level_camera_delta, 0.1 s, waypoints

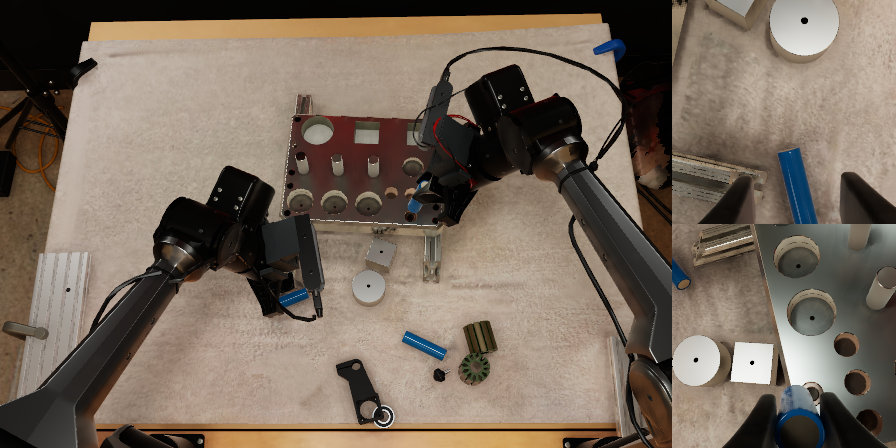R 72 822 368, -56 83 6, 27 11 96, 18. L -111 868 269, 36 93 6, 18 -1 -98, 35. Camera 992, -5 93 36, 100 6 0

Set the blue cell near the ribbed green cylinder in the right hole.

R516506526492505480482 L478515486499488522501
